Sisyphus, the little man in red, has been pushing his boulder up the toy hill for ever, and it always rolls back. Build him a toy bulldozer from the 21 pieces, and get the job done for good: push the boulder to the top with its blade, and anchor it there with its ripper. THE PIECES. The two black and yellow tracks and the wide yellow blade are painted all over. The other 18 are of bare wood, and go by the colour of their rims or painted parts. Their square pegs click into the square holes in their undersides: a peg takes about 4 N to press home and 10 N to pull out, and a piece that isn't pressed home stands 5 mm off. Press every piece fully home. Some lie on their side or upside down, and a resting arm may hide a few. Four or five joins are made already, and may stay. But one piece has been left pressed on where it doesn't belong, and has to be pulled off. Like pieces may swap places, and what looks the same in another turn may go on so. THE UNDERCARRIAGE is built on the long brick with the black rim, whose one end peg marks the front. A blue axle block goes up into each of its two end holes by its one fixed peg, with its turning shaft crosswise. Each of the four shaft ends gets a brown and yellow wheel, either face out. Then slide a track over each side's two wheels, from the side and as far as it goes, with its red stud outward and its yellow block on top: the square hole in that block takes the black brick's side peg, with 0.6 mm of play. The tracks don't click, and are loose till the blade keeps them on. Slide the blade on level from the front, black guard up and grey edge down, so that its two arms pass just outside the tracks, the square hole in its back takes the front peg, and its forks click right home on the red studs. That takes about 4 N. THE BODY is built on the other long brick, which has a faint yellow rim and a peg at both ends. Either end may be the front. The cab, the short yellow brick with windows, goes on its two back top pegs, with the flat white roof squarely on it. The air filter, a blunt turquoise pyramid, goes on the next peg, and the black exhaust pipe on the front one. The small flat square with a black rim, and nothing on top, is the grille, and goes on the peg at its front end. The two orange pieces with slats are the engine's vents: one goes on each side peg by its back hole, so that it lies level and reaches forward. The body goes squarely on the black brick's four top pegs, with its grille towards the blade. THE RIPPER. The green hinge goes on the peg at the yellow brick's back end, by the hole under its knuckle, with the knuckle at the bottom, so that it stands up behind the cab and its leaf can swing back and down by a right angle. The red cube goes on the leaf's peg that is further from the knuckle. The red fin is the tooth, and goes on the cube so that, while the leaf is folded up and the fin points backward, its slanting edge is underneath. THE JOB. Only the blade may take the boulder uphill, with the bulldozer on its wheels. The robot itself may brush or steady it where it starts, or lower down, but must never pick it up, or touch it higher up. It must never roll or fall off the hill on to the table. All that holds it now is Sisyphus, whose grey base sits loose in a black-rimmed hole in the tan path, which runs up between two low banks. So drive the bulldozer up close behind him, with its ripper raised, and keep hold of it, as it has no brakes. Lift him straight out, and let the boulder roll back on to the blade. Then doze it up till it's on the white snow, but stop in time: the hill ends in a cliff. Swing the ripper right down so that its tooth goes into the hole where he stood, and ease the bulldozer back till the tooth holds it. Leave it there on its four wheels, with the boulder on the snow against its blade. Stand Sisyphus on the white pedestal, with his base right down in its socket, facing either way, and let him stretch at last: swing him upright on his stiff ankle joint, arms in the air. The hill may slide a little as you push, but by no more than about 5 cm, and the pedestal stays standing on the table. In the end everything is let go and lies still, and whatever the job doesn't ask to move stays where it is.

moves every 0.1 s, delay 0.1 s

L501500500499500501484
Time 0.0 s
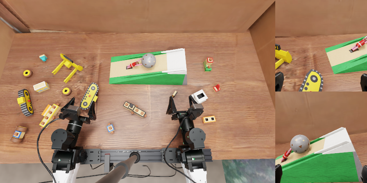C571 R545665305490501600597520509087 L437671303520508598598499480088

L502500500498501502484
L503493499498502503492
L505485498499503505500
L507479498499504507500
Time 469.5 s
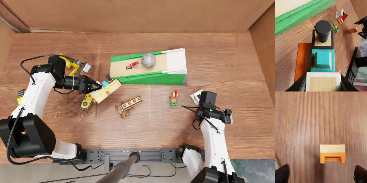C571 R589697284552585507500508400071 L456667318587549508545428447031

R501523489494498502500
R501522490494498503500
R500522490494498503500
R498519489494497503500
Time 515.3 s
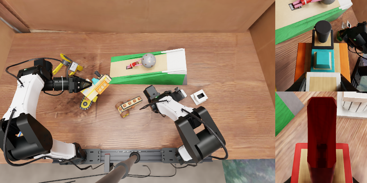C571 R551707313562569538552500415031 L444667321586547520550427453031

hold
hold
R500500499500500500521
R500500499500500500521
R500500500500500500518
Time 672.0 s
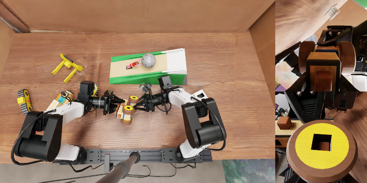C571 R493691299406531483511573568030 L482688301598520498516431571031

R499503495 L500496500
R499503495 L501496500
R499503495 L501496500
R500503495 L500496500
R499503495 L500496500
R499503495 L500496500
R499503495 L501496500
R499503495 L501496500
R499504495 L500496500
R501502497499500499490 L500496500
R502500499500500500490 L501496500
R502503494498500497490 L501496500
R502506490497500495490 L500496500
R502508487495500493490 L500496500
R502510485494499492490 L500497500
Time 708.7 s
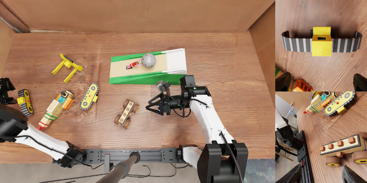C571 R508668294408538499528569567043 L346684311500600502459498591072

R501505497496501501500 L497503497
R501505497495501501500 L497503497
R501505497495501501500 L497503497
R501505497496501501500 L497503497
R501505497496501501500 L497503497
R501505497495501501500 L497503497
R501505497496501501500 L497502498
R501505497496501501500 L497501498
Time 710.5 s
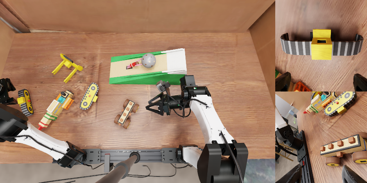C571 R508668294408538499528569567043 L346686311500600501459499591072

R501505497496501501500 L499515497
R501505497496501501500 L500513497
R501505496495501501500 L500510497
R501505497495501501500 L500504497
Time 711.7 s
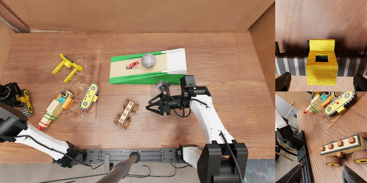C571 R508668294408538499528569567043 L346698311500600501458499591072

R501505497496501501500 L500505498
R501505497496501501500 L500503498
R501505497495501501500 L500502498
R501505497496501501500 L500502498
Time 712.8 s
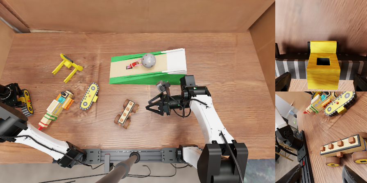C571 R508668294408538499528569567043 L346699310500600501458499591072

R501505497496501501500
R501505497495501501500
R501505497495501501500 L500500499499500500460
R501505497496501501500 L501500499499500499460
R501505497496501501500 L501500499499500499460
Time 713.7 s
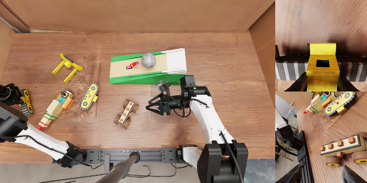C571 R508668294408538499528569567043 L345699310499600500459499591032

R501505497495501501500
R501505497495501501500
R501505497496501501500
R501505497496501501500
R501505496495501501500
R501505497495501501500
R501505497496501501500
R501505497496501501500
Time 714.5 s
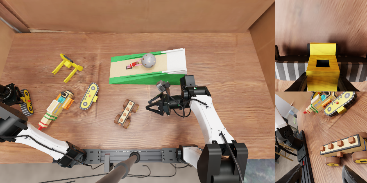C571 R508668294408538499528569567043 L345699310499600500459500591032

R501505496495501501500 L498495503501500501490
R501505497496501501500 L497490504502500501490
R501505497496501501500 L497483504503500502490
R501505497495501501500 L495476505504500504490
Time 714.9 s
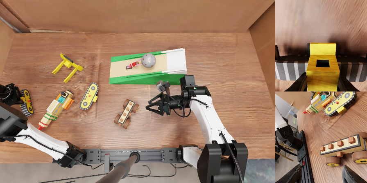C571 R508668294408538499528569567043 L345698310500600499459501591032

R501505497495501501500 L497468507504502504490
R501505497496501501500 L500460508505504505490
R501505497496501501500 L506460514505511505490
R501505497495501501500 L513462518505517505490
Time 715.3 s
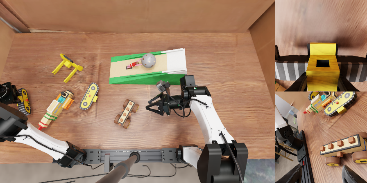C571 R508668294408538499528569567043 L346693310501600498460502592032

R501505497496501501500 L519461524506522505490
R501505497496501501500 L522460525506525506490
R501505497495501501500 L522457523507525506490
R501505497495501501500 L521455521507525506490
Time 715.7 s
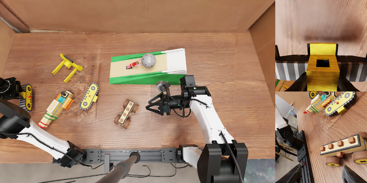C571 R508668294408538499528569567043 L352689315502600497480504598032

R501505497496501501500 L522453520508525506490
R501505497496501501500 L523454519508526506490
R501505497495501501500 L524458518508526506490
R501505497495501501500 L525461518508526506490
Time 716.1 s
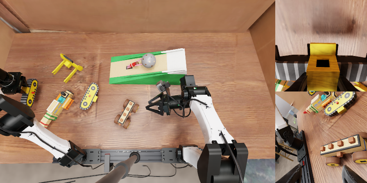C571 R508668294408538499528569567043 L360683319502600497504503600032

R501505497496501501500 L526467516507526505490
R501505497496501501500 L526472515507526504490
R501505497495501501500 L527475513507526504490
R501505497495501501500 L528478510506526503490
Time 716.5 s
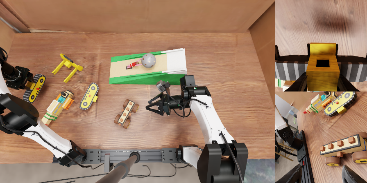C571 R508668294408538499528569567043 L367680324501600498529502596032

R501505497496501501500 L530481508505526502490
R501505497496501501500 L530483507505526502490
R501505497495501501500 L530484507505526502490
R501505497495501501500 L530483507505526502490
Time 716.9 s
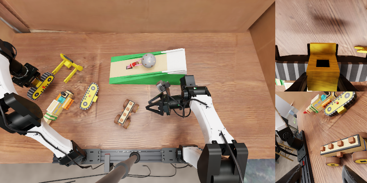C571 R508668294408538499528569567043 L376679326501600497553502585032

R501505497496501501500 L529483507506526502490
R501505497496501501500 L529483506506526502490
R501505497495501501500 L529483505506526502490
R501505497495501501500 L529484505506526502490
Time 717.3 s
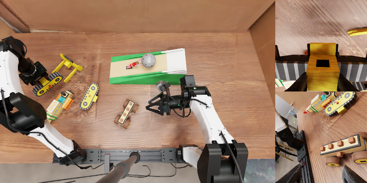C571 R508668294408538499528569567043 L384679328502600496572501569032

R501505497496501501500 L529484505506526502490
R501505497496501501500 L529484504506526502490
R501505497495501501500 L528485503507526502490
R501505497495501501500 L528485502507526502490
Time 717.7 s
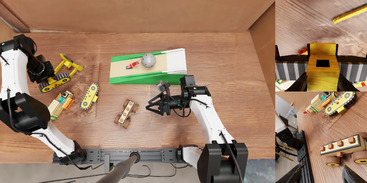C571 R508668294408538499528569567043 L393678330501600496588501548032

R501505497496501501500 L528484500506526502490
R501505497496501501500 L529485500506526501490
R501505497495501501500 L520485500506519501490
R501505497495501501500 L518486499506517501490
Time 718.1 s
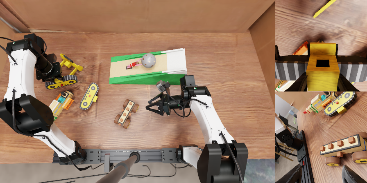C571 R508668294408538499528569567043 L401678330501600497597500525032

R501505497496501501500 L517486499506516501490
R501505497496501501500 L519486499506516501490
R501505497496501501500 L514485500507512501490
R501505497496501501500 L512485499507510501490
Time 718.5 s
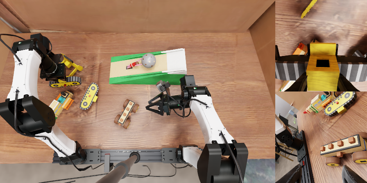C571 R508668294408538499528569567043 L405678330501600496599499510032

R501505497495501501500 L511486498506510501490
R501505496495501501500 L514486498506511501490
R501505497496501501500 L514487499506511501490
R501505497496501501500 L514486498506511501490
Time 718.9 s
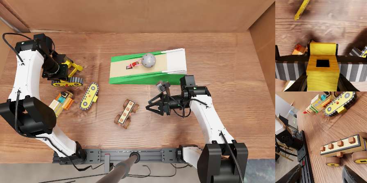C571 R508668294408538499528569567043 L408678330501600496600499502032

R501505497495501501500 L511486498506509501490
R501505497496501501500 L508486499506506501490
R501505497496501501500 L505486499506504501490
R501505497496501501500 L505486499506502501490
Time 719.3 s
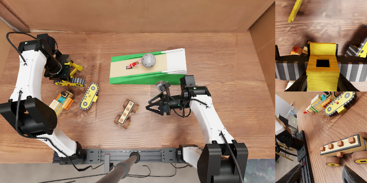C571 R508668294408538499528569567043 L410678330501600496600499495032

R501505497495501501500 L505486499506502501490
R501505497495501501500 L505486499506502501490
R501505497496501501500 L505486499506502501490
R501505497496501501500 L504486499506502500490
R501505497496501501500 L504486499506502500490
R501505497495501501500 L504486499506501501490
R501505497495501501500 L504486499506501501490
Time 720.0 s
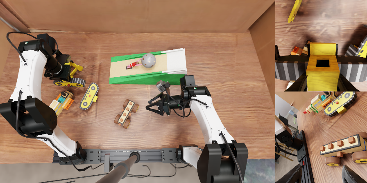C571 R508668294408538499528569567043 L410678330501600496600499494032

R501505497496501501500 L504486499506501501490
R501505497496501501500 L504486499506501501490
R501505497496501501500 L504486499506501501490
R501505497496501501500 L512487498506508500490
R501505497495501501500 L520489497506516500490
R501505497495501501500 L525493496504521500490
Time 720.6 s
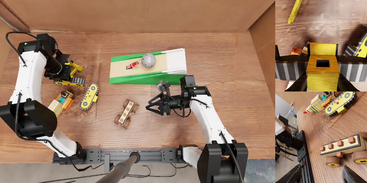C571 R508668294408538499528569567043 L411676330500600499600500490032

R501505497496501501500 L525497496502524500490
R501505497496501501500 L524499495501524500490
R501505497495501501500 L523499495501525500490
R501505497496501501500 L524498494502525500490
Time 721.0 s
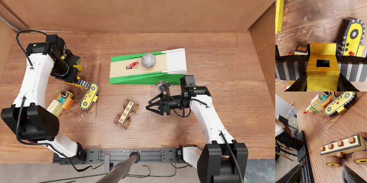C571 R508668294408538499528569567043 L419676328500600500595500467032

R501505497496501501500 L523497494502525500490
R501505497495501501500 L523497493502525500490
R501505497495501501500 L522498493502525500490
R501505497496501501500 L522499492502525500490
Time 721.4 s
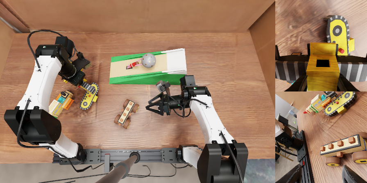C571 R508668294408538499528569567043 L427676326500600500583500445032

R501505497496501501500 L522499492502525500490
R501505497495501501500 L521499491502525500490
R501505497496501501500 L521499491502525500490
R501505497496501501500 L520499490501526500490
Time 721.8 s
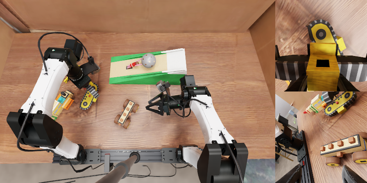C571 R508668294408538499528569567043 L434677324500600500567500426032

R501505497495501501500 L520499490501526500490
R501505497495501501500 L520499490502525500490
R501505497496501501500 L520500489502525500490
R501505497496501501500 L519499489502525500490
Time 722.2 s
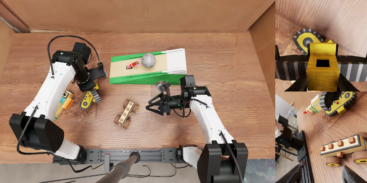C571 R508668294408538499528569567043 L441678320500600500545500411032

R501505497495501501500 L518500488501525500490
R501505497496501501500 L517502488501525500490
R501505497496501501500 L518505488502525499490
R501505497495501501500 L518510488502526499490
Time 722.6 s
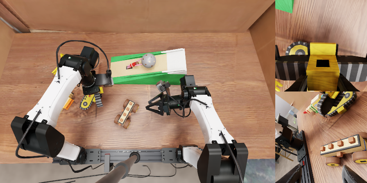C571 R508668294408538499528569567043 L447679317500600500522500402032

R501505497496501501500 L517513488501526500490
R501505497496501501500 L517516487500526500490
R501505497496501501500 L516517487500525500490
R501505497495501501500 L515517485501525500490
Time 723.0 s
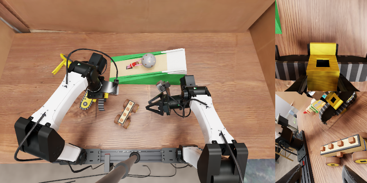C571 R508668294408538499528569567043 L453684313501600500496500400032

R501505497495501501500 L515517485501525500490
R501504498496501501500 L515517483501525500490
R501504498497501501500 L514517484501525500490
R501504498496501501500 L508511488501518500490
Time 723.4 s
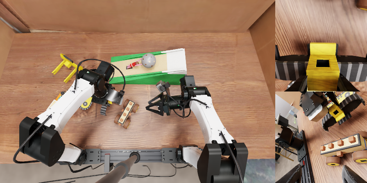C571 R508669294408538498528570566043 L459690309501600500471501404032

R501503498496501501500 L508508490500513500490
R501503499497501501500 L509507492501509500490
R501503499497501501500 L510508492501508500490
R501503498497501501500 L507508492500506500490
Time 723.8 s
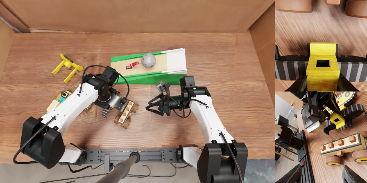C571 R508669294408538498528570566043 L462694305501600500458500409032

R501503498497501501500 L505506494500503500490
R501503498497501501500 L505506495
R501502499497501501500 L506507495499501500490
R501502499497501501500 L504506495
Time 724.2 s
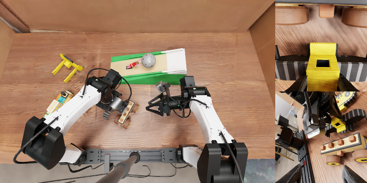C571 R508669294408538498528570566043 L464696304501600500454501411032

R501502499497500501500 L503507496
R501502499 L503509495498500501490
L502508495
L501507496
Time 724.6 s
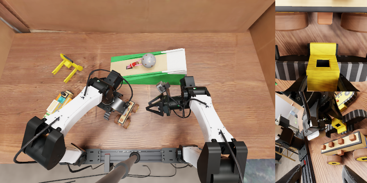C571 R508670294407538498528571565043 L465696303501600500453501412032

L500507497
L500507497
L500507497
L500507497
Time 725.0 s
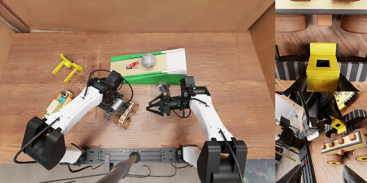C571 R508670294407537498527572564043 L465696303501600500452501412032

L500507497
L499507497
L499506498
L500503499
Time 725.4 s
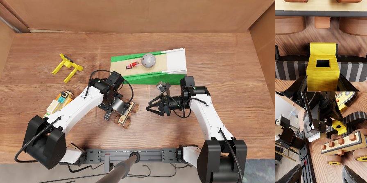C571 R508670294407537497527572564043 L465697302500600499453499412032

hold
hold
L505502498
L509502497500501499490
L512501496
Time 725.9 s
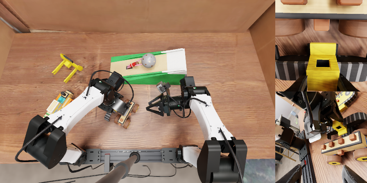C571 R508670294407537497527572564043 L466698302500600499453499412032

L511501495
L509501496
L508501496
L508500497
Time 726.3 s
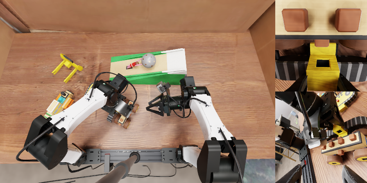C571 R508670294407537497527572564043 L469698300500600499452500412032

L509500497
L507500498
L505499499
L504499500
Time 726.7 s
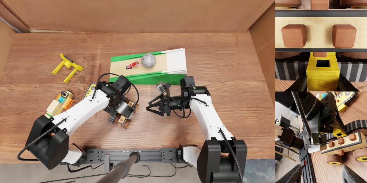C571 R508670294407537497527572564043 L471698299500600499452499412032

L504498501
L503498501
L503499502
L503499502
